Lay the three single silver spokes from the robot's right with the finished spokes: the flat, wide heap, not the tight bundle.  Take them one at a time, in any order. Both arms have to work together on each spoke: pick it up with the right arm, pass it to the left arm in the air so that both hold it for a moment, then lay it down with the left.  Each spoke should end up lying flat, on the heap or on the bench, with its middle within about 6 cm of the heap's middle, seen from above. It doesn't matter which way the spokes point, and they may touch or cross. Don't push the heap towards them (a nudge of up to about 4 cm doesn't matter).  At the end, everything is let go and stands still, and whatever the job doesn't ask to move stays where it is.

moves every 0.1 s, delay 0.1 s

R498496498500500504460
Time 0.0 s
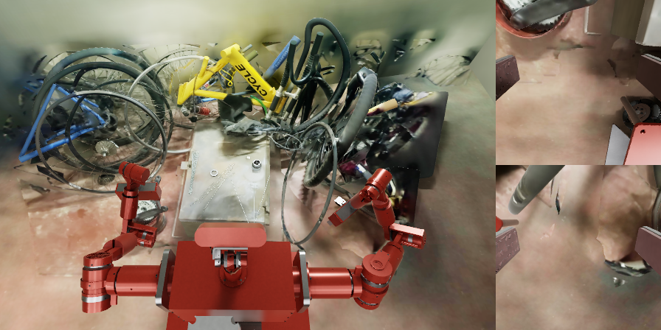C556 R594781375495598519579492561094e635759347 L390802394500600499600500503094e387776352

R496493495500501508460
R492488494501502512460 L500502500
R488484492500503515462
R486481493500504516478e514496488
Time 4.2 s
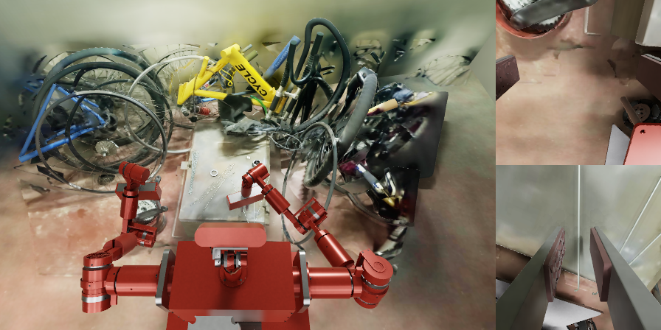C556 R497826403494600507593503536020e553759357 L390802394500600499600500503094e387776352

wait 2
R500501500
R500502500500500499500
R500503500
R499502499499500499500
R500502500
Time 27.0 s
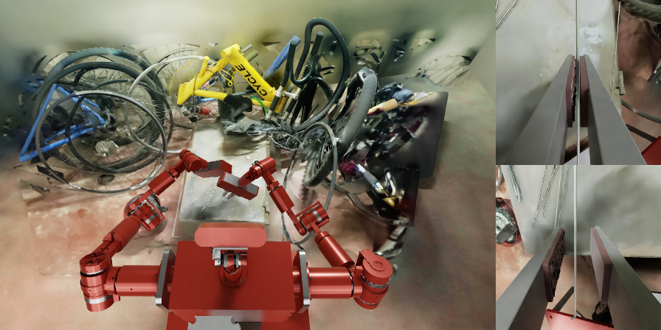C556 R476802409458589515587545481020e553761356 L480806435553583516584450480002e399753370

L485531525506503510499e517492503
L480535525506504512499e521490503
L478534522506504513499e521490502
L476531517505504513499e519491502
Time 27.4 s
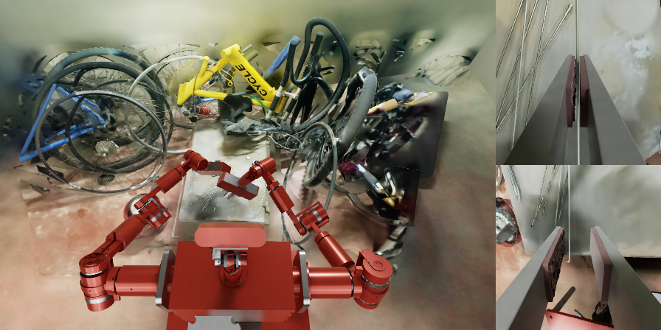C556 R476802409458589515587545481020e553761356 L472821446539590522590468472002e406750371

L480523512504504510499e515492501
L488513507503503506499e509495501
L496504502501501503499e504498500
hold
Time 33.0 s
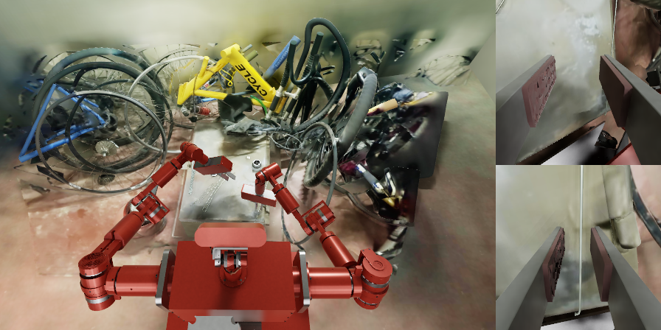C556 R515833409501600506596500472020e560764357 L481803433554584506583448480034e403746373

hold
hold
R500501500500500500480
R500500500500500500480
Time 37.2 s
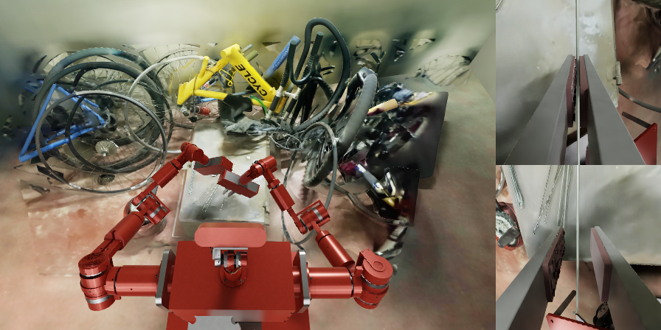C556 R476802412457589516587545481020e554760357 L482803433554584506583448480002e403746373

hold
hold
hold
hold
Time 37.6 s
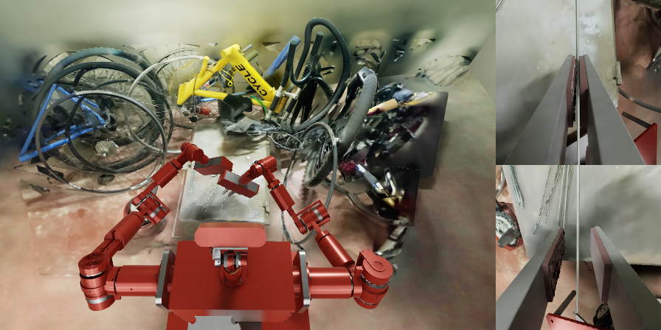C556 R476802412457589516587545481020e554760357 L482803433554584506583448480002e403746373

hold
hold
L496508504501500502499e503499500
L487527514504499509499e511498500
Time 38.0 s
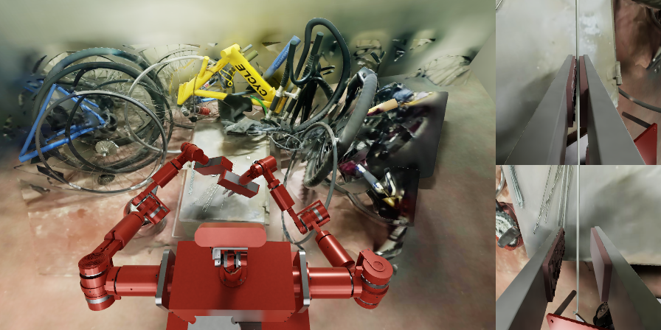C556 R476802412457589516587545481020e554760357 L481804433553584506583448480002e404746373

L475546522506499516499e519496499
L466551523508501519499e522496499
L466543519508502518499e518498498
L477526512505502512499e513498498
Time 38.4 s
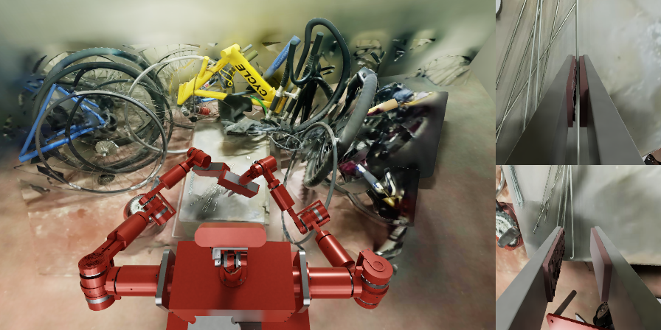C556 R476802412457589516587545481020e554760357 L467825443529594516594475476002e411745372

L492509503502501504499e505500499
L499501501
hold
hold
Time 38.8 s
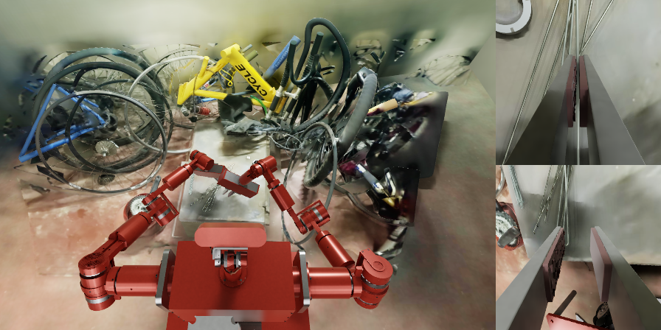C556 R476802412457589516587545481020e554760357 L465827444526595518594479474002e413745372

hold
L501502499
L501505499
L500504500499500500514
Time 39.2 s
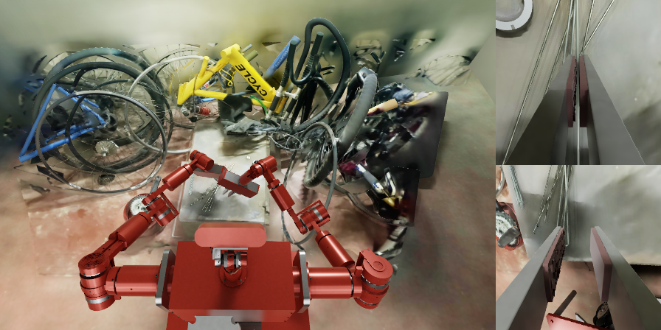C556 R476802412457589516587545481020e554760357 L465828444526595518594479474002e414745372

L500501500499500500512e504496501
L501499500500499500506
hold
hold
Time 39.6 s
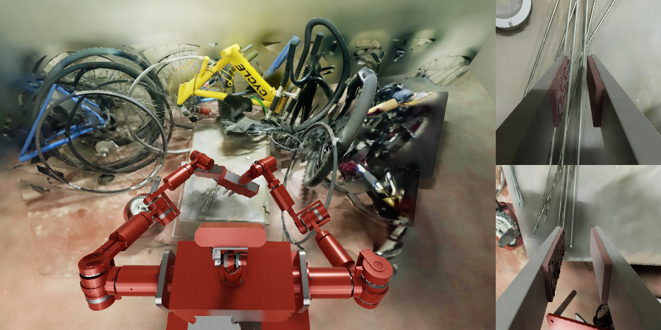C556 R476802412457589516587545481020e554760357 L466828444526595517594478475014e414744372

hold
L496490498
L493481495500500498500
L487474491499501497512
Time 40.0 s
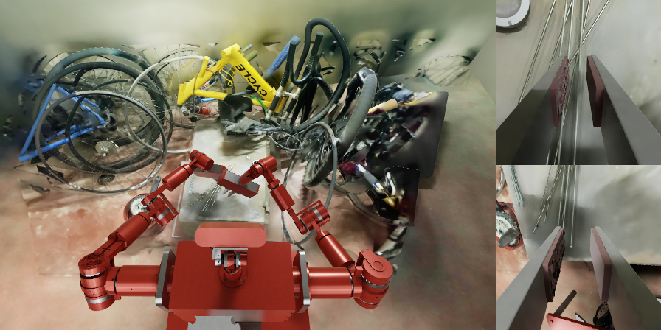C556 R476802412457589516587545481020e554760357 L465824443528595518594477475014e409746372

L483470488499500497512
L482469488499500497512
L482468487499500497509
L485473489499500497500
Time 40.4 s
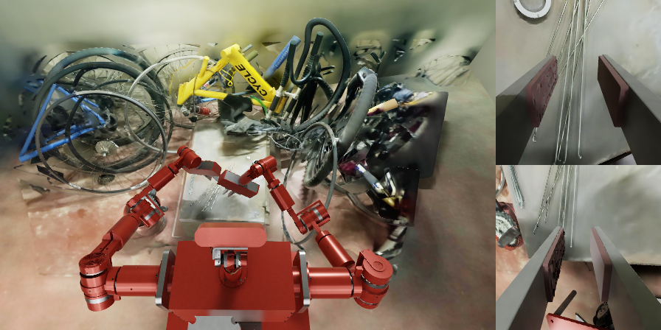C556 R476802412457589516587545481020e554760357 L458812438531594516593474474033e397749372

L487479491
L493490496
L499498499
hold
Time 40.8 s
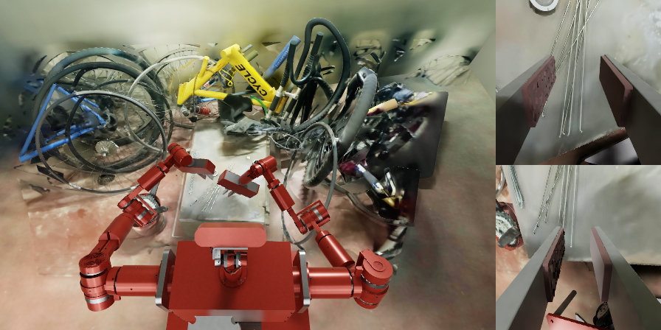C556 R476802412457589516587545481020e554760357 L454805435533593515592472474034e390749371

hold
hold
hold
hold
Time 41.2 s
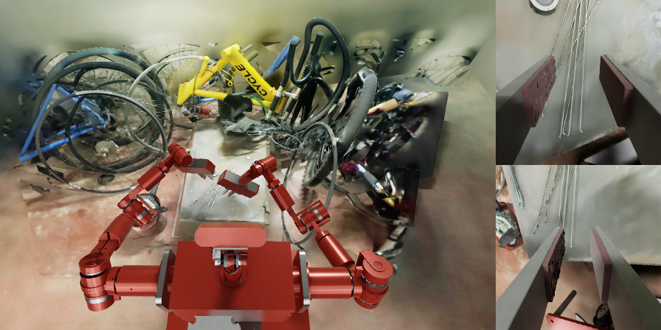C556 R476802412457589516587545481020e554760357 L454805435533593515592472475034e390749371

hold
hold
hold
hold
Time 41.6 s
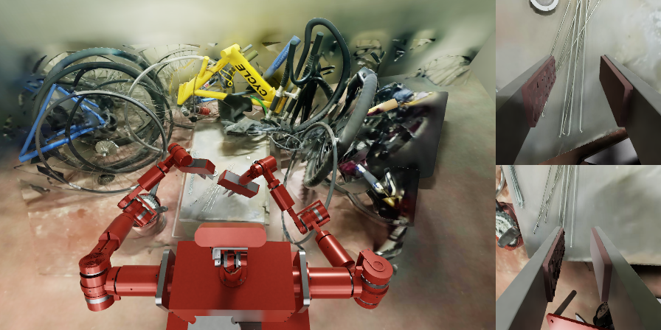C556 R476802412457589516587545481020e554760357 L454805435533593515592472475034e390749371

hold
hold
hold
hold
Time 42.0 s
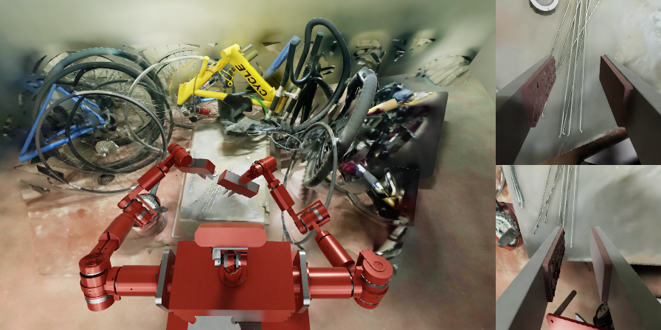C556 R476802412457589516587545481020e554760357 L454805435533593515592472475034e390749371

done
